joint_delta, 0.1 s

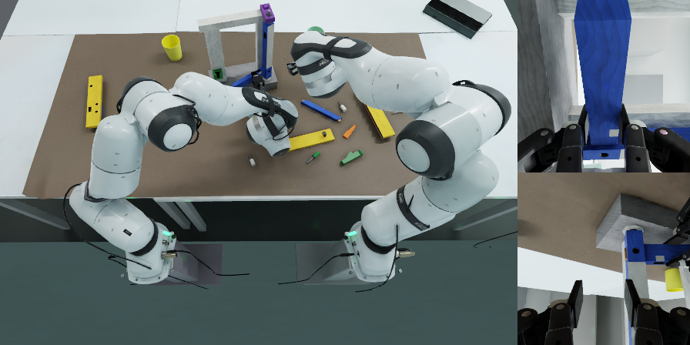R joints 13 0 19 -131 84 179 95, 581 -132 182, 62 42 -67, -57 82 -1, 42. L joints -40 36 -20 -113 116 92 125, 592 15 97, 96 27 2, -2 -2 100, 33. Camera -226 3 1034, 40 0 -92, -1 -100 0

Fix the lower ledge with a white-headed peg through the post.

R488458487438497483511501 L499505500506502501499468
